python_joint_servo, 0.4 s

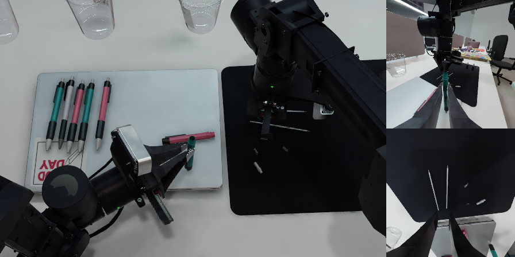R joints 25 132 122 -76 1 126, 420 -101 53, 2 2 -100, -98 18 -2, 22. L joints -28 112 26 88 33 -3, 324 29 107, 49 -87 2, -87 -49 7, 9. Camera -3 4 849, 44 1 -90, -1 -100 -2
right.servo_j([0.439, 2.303, 2.122, -1.321, 0.010, 2.193])
right.gripper.move(0.022)
left.servo_j([-0.488, 1.957, 0.461, 1.538, 0.576, -0.044])
left.gripper.move(0.009)

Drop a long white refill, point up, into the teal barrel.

right.servo_j([0.435, 2.328, 2.154, -1.369, 0.025, 2.233])
left.gripper.move(0.000)
